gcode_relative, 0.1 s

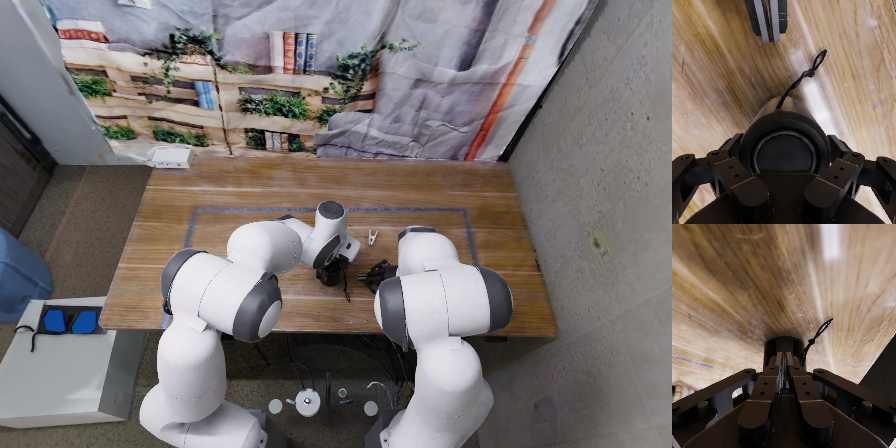R 447 -126 75, 28 71 -64, -93 37 0, 4. L 488 -17 74, 0 1 -100, -88 47 1, 85. Camera -101 -15 1239, 55 -2 -84, -1 -100 1

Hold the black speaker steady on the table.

T1 G91 G1 X2.5 Y4.3 Z-2.6 A0.0 B0.0 C0.0 S0.0
T2 G91 G1 X0.0 Y0.0 Z0.0 A0.0 B0.0 C0.0 S85.0
